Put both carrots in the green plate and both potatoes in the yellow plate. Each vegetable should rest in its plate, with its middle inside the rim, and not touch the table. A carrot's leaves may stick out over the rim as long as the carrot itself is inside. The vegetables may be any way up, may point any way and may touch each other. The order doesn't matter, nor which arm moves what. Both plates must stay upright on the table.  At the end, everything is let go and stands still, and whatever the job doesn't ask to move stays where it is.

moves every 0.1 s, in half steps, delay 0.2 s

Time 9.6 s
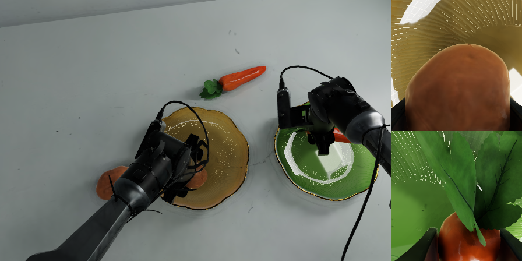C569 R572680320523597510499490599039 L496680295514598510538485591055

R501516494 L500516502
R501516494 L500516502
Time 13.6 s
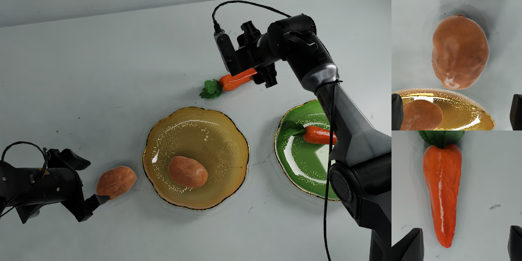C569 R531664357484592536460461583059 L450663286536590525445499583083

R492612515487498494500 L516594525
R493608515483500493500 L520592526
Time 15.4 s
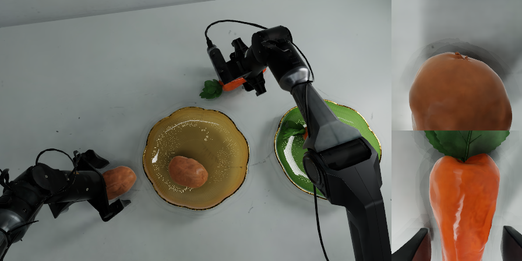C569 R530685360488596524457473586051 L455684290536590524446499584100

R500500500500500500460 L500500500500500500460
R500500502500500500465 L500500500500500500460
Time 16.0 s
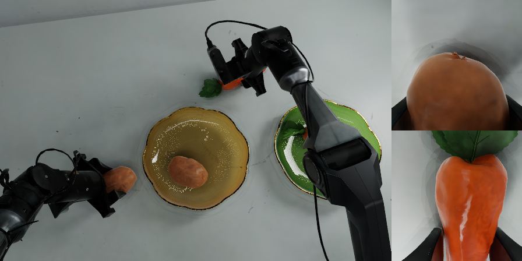C569 R530686360488596524458473586033 L455684290536590524446499584055

L500500500500500500460
R505472495506500503490 L500470500
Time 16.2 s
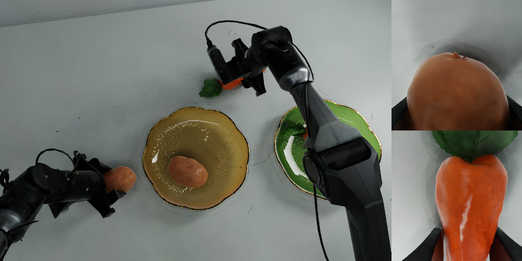C569 R530686360488596524458473586033 L455684290536590524446499584055

R510444487512500504490 L500438498
R530428466515504505490 L513396504502506502490
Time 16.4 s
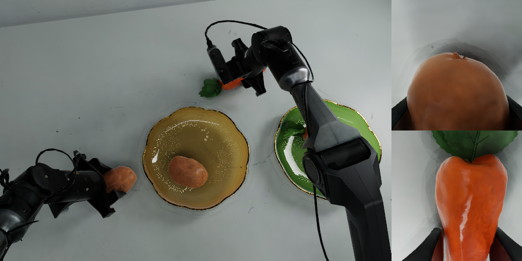C569 R530686360488596524458473586033 L455684290536590524446499584055

R546416453519506507490 L527364508504514503490
R570426432519512507490 L562372520504522503490
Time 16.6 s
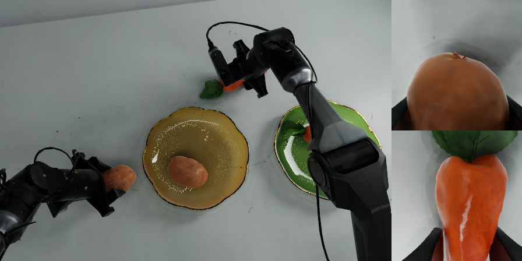C569 R531683357488596525458472586033 L455680290536590524446500584055

R588440421517516507490 L591392529502526502490
R600458409513520506490 L616428537502530502490
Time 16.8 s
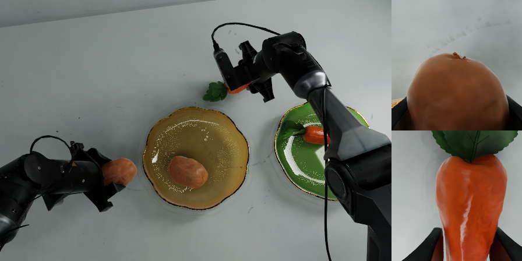C569 R534677352487595528460469586033 L458669292537590523450498587055

R603468403509522506490 L625458543500530502490
R605478402506524503490 L628488545499532504490
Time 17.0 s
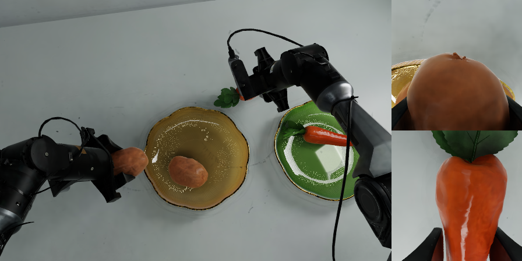C569 R542673344487594532464466587033 L467660296539589522458496591055

R604482399502526502490 L630502548501532504490
R604492397498526502490 L628520547503530505490
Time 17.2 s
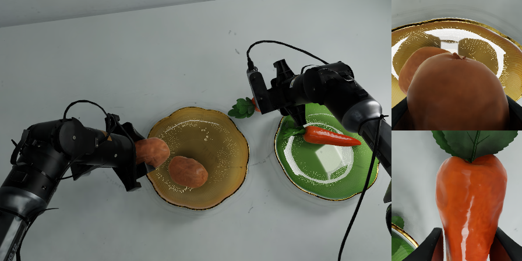C569 R550671335489594533469465588033 L478658300541589518467496594055

R604500395494524499490 L624534549503528505490
R602514399490522496490 L604558543505526505490
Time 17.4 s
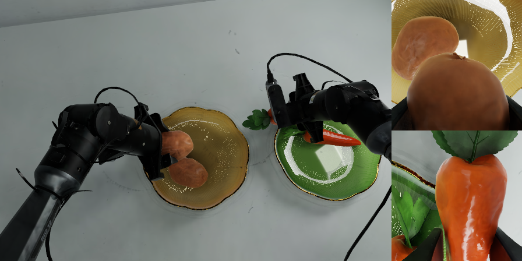C569 R559670325491594533475466591033 L490659304542589515477495597055

R595528402487520496490 L587578536505522505490
R571548426487514496490 L555584525506516503490
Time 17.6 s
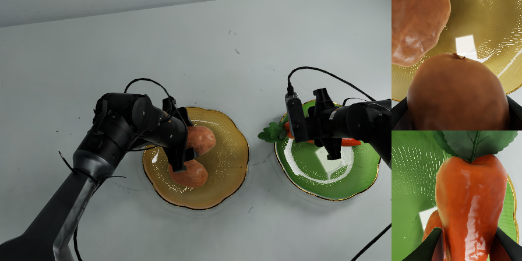C569 R567670316494595531482468593033 L501663308543589512485494599055

R551562449486510498490 L533582520506514503490
R528556476490504498490 L513558518508508501490
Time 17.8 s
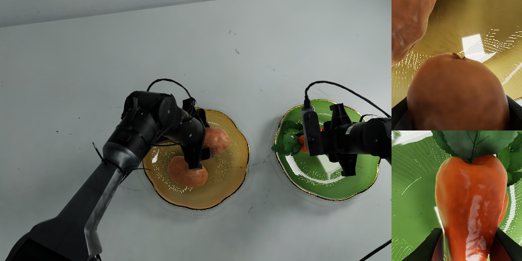C569 R576674306497597525489475596033 L510674310542590507493495600055

R515548492490500498490 L506538515506502499490
R508530499494500499490 L505514509
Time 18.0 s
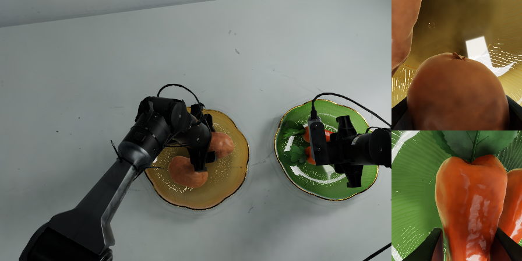C569 R578678304497597523490477597033 L511679311541591507495494600055

R506516501 L503502507
R506506503 L502496502
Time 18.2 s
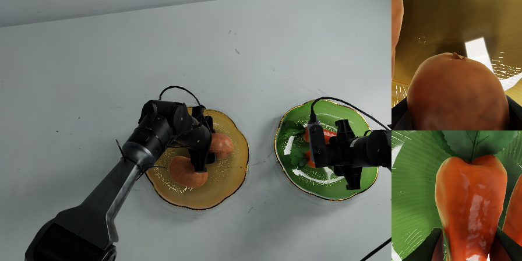C569 R579681303498598520490480598033 L511682311541591508496493600055

R506504503 L502496502
R506504503 L502496502
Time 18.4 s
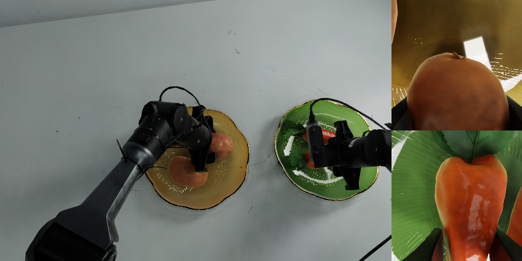C569 R579682303498598519490481598033 L511683312542590509496493600055

R506504503 L502496502
R504504501 L502496502
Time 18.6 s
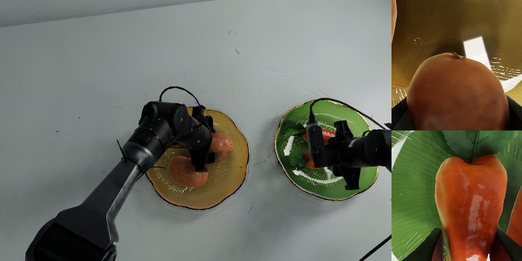C569 R579682303498598519490481598033 L511683312542590509496493600055

L502496502
L502496500
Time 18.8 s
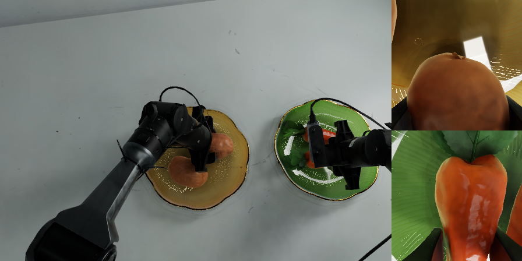C569 R579682304498598519490481598033 L511683312542590509496492600055

L500496500
hold
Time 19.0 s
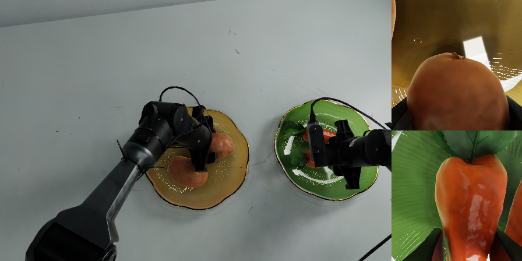C569 R579682304498598520490480598033 L511683312542590509495492600055

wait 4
R500498500500500500524 L500496500500502500524
R500496500500500500524 L500494500500502500524
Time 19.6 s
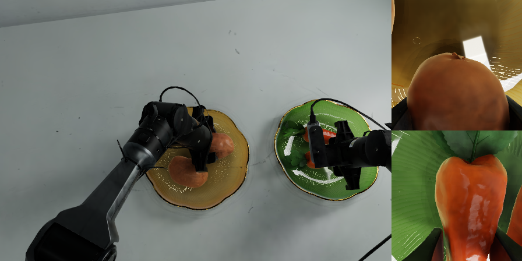C569 R579683303498598519490481598033 L511683312542590509495492600055

R502462490500500500519 L487460490502500500519
R501428480 L475424478
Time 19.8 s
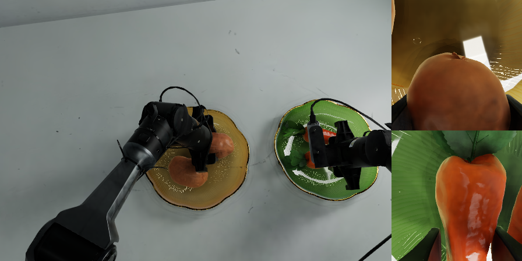C569 R579683303498598519490481598044 L511683312542590509496492600066

R501392445 L453396442
R502372415 L432388410
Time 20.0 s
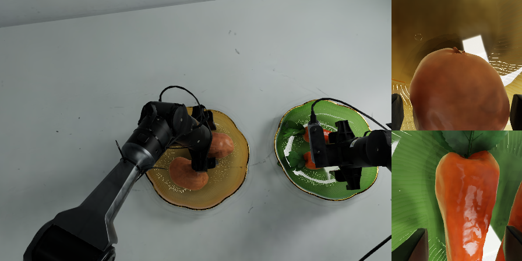C569 R580681303498598519490480598054 L511680311543590510496491600077

R501390407 L428412405
R502416413 L437436415
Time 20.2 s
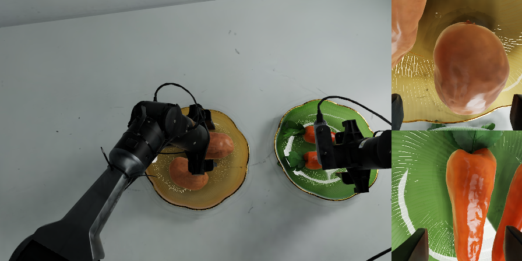C569 R580672299498598520490480597054 L508670306544589511496490599077

R501454443 L460470449
R501478470 L478492476
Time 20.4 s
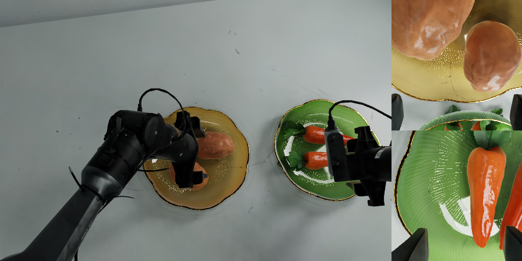C569 R580662291497598520490480597054 L503661298544589511496489599077

R500492486 L489502494
R501494492 L490506496
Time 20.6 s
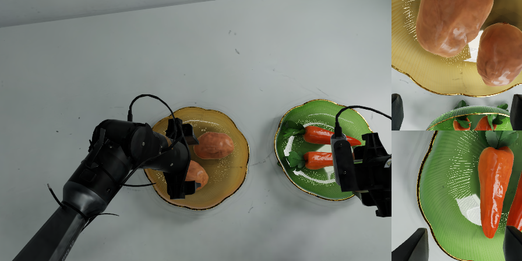C569 R580659287497598520490480598054 L500658294544589511496490599077

R501494494 L490506498
R501494494 L492504499
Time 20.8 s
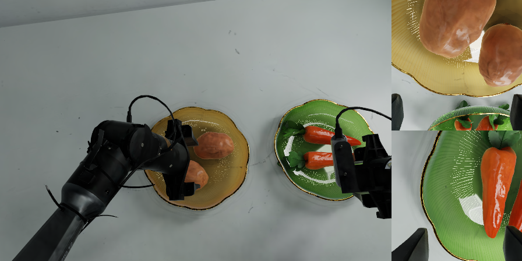C569 R580659287497598520490480598054 L500658294544589511496490599077

R501496494 L494502499
R501498496 L494502499
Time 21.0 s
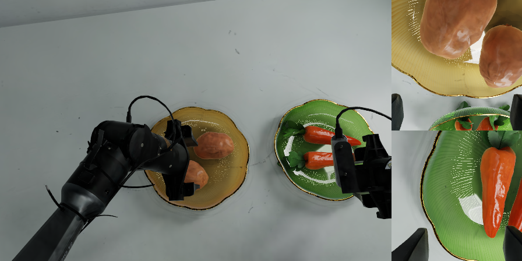C569 R580658287497598520490480597054 L500658294543589511496490599077

L496502501
hold
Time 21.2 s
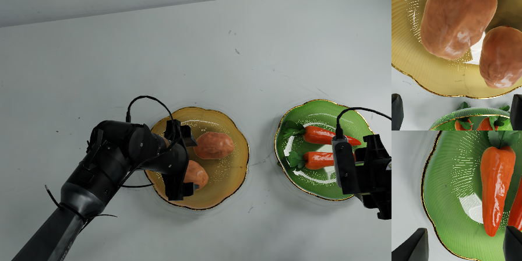C569 R580658286498598520490480597054 L500658293543590511496490599077

hold
hold
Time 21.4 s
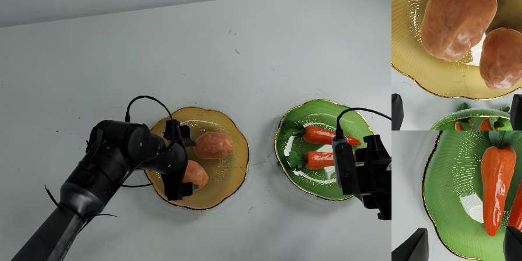C569 R580658286498598520490480597054 L499658293543590511496490599077

hold
hold
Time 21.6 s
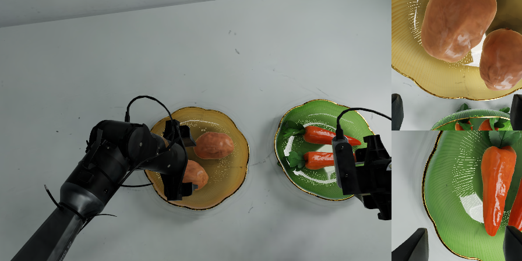C569 R580658286498598520490480597054 L499658293543590510496490599077

hold
hold
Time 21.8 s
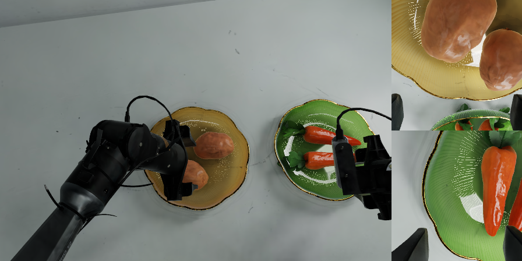C569 R580658286498598520490480597054 L499658293543590510496490599077

hold
hold
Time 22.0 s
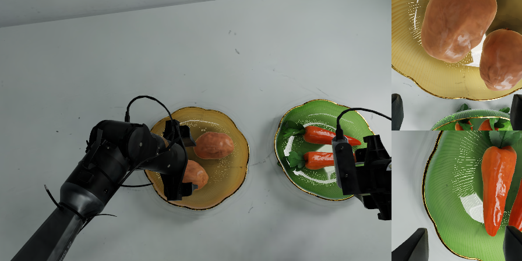C569 R580658286498598520490480597054 L499658293543590510496490599077

hold
hold
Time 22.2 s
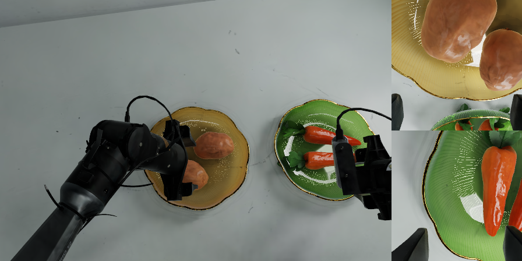C569 R580658286498598520490480597054 L499658293543590510496490599077

hold
hold
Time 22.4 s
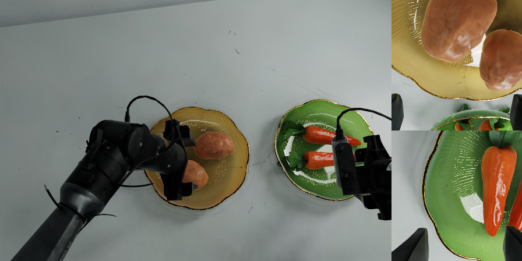C569 R580658286498598520490480597054 L499658293543590510496490599077

hold
hold
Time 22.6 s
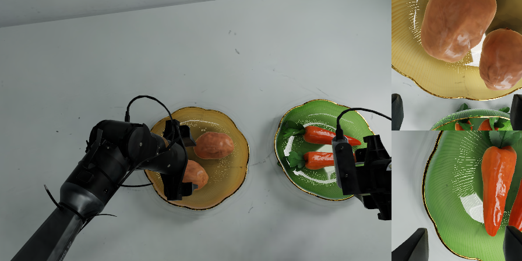C569 R580658286498598520490480597055 L499658294543590511496490599077

done
